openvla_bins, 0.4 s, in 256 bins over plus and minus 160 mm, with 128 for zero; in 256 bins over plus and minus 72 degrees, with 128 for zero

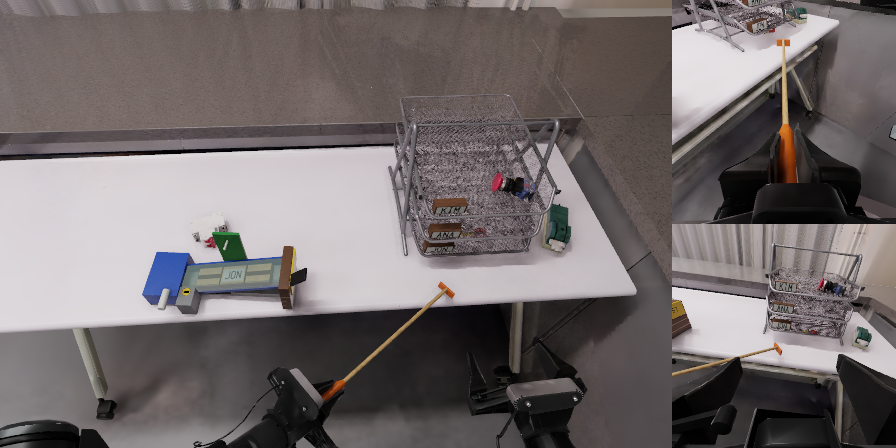R 264 200 615, -12 -67 74, 98 -19 -1, 100. L -6 281 662, 64 -15 76, 66 62 -43, 15. Camera 773, 1 -58 -82

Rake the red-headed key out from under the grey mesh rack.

128 128 128 128 128 128 255 153 120 155 127 129 130 0
